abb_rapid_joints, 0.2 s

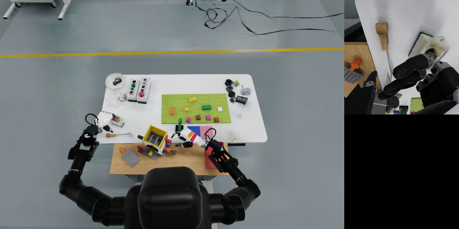R joints 17 -24 53 88 -103 6 26, 352 -38 171, -36 91 -23, 76 42 50, 47, tips -72 105 181, -80 178 201, -69 120 145, -87 120 134, -108 124 126. L joints -33 47 -52 -69 122 -16 -10, 494 365 105, 0 -34 -94, 100 -3 0, 94, tips -2 114 175, -4 228 175, 17 143 132, 32 153 122, 53 161 116. Camera 17 -17 1193, 45 -1 -89, -1 -100 0
T_ROB_R: MoveAbsJ [16.7,-23.6,53.4,88.4,-103.5,6.2,26.4], vmax, fine, tool0;
T_ROB_R: g_MoveTo 46.6;
T_ROB_R: Set_thumb [-71.6,104.5,181.5];
T_ROB_R: Set_index [-80.1,177.8,200.7];
T_ROB_R: Set_middle [-69.1,119.9,144.6];
T_ROB_R: Set_ring [-87.2,119.6,134.3];
T_ROB_R: Set_little [-107.9,124.0,126.4];
T_ROB_L: MoveAbsJ [-32.9,47.3,-52.2,-68.7,122.3,-16.0,-9.5], vmax, fine, tool0;
T_ROB_L: g_MoveTo 94.0;
T_ROB_L: Set_thumb [-1.9,114.5,175.0];
T_ROB_L: Set_index [-4.3,227.8,175.2];
T_ROB_L: Set_middle [16.6,143.5,131.7];
T_ROB_L: Set_ring [32.3,152.7,122.2];
T_ROB_L: Set_little [53.1,161.1,115.9];

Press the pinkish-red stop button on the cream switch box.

T_ROB_R: MoveAbsJ [16.8,-23.6,53.4,88.4,-103.4,6.4,26.2], vmax, fine, tool0;
T_ROB_R: g_MoveTo 43.2;
T_ROB_L: g_MoveTo 93.4;
